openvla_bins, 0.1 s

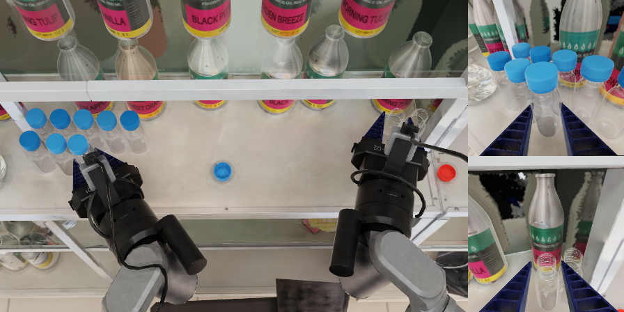R 280 -63 1004, 25 -82 52, 97 23 -10, 43. L -259 3 1027, -54 -66 53, 84 -48 26, 39. Camera 1013, 0 -38 -93

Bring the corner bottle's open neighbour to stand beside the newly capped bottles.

128 127 128 128 128 129 0 127 129 129 128 128 128 0
